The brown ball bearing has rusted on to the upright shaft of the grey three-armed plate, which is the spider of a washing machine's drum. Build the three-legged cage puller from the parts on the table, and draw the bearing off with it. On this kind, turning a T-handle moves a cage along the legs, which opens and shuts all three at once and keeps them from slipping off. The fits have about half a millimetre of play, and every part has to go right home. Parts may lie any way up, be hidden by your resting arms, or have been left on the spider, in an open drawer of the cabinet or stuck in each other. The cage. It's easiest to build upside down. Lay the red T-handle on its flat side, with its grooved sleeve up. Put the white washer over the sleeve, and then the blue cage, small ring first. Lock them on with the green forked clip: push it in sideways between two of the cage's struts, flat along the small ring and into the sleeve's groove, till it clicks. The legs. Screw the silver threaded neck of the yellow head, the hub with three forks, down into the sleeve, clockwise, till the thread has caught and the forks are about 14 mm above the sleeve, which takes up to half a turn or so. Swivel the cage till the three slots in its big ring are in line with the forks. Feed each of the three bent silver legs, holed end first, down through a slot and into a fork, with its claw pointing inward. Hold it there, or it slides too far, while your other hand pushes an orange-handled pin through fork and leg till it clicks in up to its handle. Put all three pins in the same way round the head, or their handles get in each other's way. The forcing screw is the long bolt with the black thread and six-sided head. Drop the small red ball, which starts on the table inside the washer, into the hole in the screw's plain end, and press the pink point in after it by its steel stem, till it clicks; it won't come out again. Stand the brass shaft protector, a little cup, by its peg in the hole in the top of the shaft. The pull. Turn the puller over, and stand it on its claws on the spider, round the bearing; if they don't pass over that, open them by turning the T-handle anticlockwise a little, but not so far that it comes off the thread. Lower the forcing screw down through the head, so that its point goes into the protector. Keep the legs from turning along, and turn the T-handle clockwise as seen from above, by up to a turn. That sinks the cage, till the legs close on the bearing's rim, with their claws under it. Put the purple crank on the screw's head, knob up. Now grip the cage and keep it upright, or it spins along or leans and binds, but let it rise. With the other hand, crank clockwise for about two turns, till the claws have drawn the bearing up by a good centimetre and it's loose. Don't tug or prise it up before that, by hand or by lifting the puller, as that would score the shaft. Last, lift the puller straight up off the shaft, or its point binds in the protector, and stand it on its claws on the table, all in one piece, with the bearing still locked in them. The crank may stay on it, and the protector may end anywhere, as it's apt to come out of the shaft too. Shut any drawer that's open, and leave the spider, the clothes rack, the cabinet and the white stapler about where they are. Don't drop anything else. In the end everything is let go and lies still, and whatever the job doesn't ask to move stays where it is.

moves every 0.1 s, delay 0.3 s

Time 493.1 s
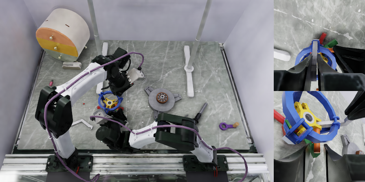C559 R485723355483518597571434525027 L490707369536592512535498406009

R521487471 L500497509500482500492
R535479483 L499496510500480500492
R543475495 L499496510500481501491
R544472501 L498496510500481501491
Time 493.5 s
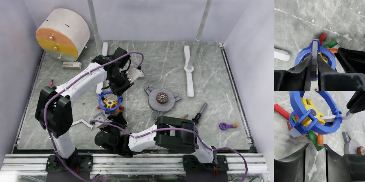C559 R486724350483518597571435525027 L491707370536592513539498408009

R544474502 L498496511500480501491
R543478503 L498496511500481501491
R543478504 L499496511500480501491
R541477504 L499497511501480501491
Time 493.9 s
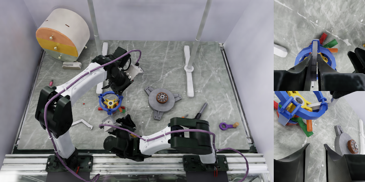C559 R497719346482519597571434526027 L490706371534592519553498415009

R540478503 L499497512501481501491
R526484502 L499498510501485501491
R512491501 L498498511501483501491
R504498501500498497500 L498498512500480501491
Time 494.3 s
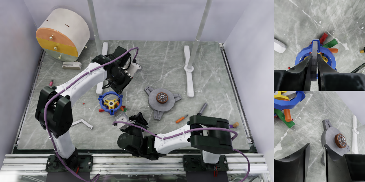C559 R512712347484518597572435524027 L490706373530592524567498426009

R503502500499498496500 L497498513500476501491
R503502500499498497500 L496498513500474501491
R503501500499499497500 L495498512501473501491
R502501500499499497500 L494497512501472502491
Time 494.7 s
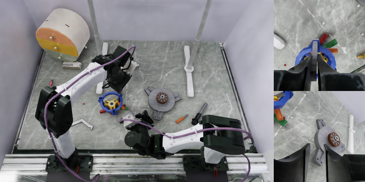C559 R515709347484517597574436523027 L489706374527592528575498434009

L494498512501472502491
L494498511501472502491
L492498509500472502491
L491498507500472502491
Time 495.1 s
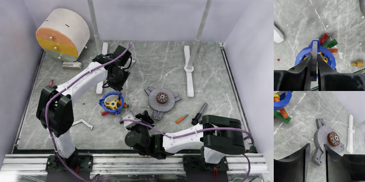C559 R515710347484517597572435524027 L488706376520592532588498452009

L490498506500471502491
L489498504500471503491
L489498503499471503491
L489498502499472503491
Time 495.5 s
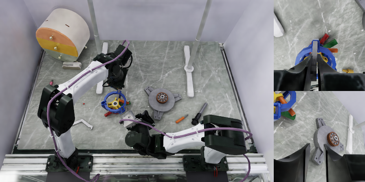C559 R515710347483518597571434525027 L487706377513592537596497473009

L489499501499472503491
L488499500499472504491
L487499499499472504491
L488499498499472504491
